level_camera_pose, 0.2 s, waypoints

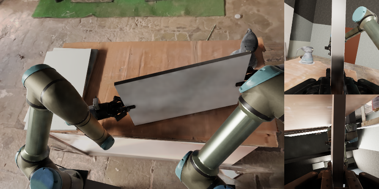R 294 879 479, -99 1 -16, 15 -15 -98, 20. L -191 888 405, 99 0 15, 15 -16 -98, 20. Camera 1073, -14 88 45, 99 16 0
R574720370401501484515485402020 L452722351599500515515484402020

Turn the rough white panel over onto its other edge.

R574720370401501484516500401000 L452722351599499515515499401000
